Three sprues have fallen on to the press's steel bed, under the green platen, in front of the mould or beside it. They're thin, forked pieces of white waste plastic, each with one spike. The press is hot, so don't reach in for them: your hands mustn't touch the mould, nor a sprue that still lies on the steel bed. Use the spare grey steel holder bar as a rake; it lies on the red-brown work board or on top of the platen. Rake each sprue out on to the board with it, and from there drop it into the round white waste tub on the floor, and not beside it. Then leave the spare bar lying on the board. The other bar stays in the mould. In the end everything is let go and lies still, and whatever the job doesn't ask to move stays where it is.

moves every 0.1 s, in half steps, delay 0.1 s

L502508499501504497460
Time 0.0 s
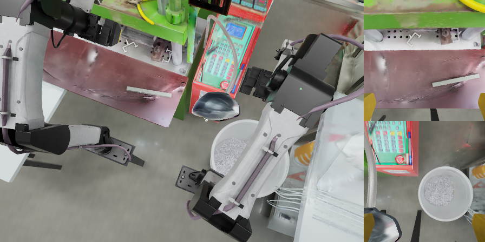C575 R557634309517589543594499466094 L443631352517587547593501464094

L503516497503508497460
L508534493508520491477
L512542485514528487494
L518562477519542481500
L525576473519554477500
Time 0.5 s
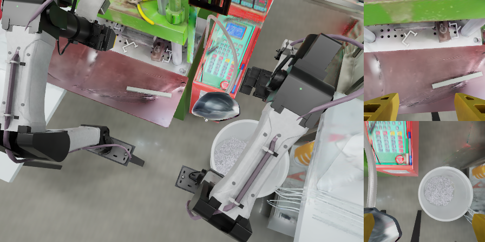C575 R557634309517589543594499466094 L443642352524585547589499455050

L530588471521562474500
L537588471522568471500
L540584469526570470500
L541580471530572469500
L542578473531570468500
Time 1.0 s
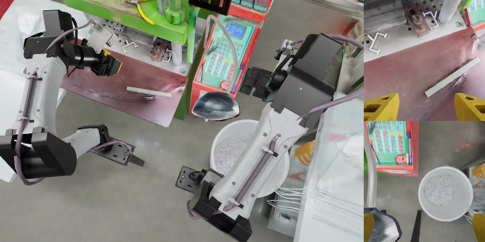C575 R557634309517589543594499466094 L446666346552576538568490428050

L540580476533570468500
L537586477533568466500
L533586478535568465500
L530578483536560469500
L526572489537552473500
